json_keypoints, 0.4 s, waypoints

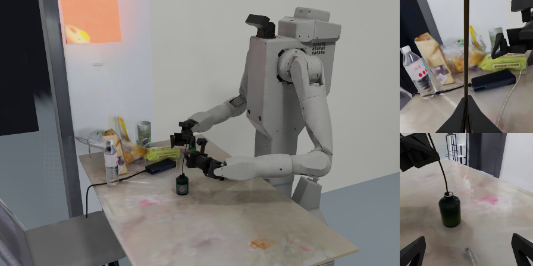R 501 -102 162, 49 85 -17, 87 -50 0, 87. L 535 92 202, 33 -94 0, -91 -32 -25, 3. Camera 1059 1694 926, -33 -88 -34, -94 35 0
{"right": {"points": [442.1, -204.5, 183.1, 454.5, -75.2, 162.5, 547.6, -128.9, 162.1]}, "left": {"points": [495.1, 205.2, 202.1, 524.9, 88.5, 199.1, 545.5, 95.8, 204.8]}}

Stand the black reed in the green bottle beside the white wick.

{"right": {"points": [442.2, -204.5, 183.2, 454.2, -75.0, 162.6, 548.1, -129.2, 162.2]}, "left": {"points": [494.9, 206.3, 168.2, 526.1, 90.1, 164.6, 544.4, 96.6, 169.4]}}
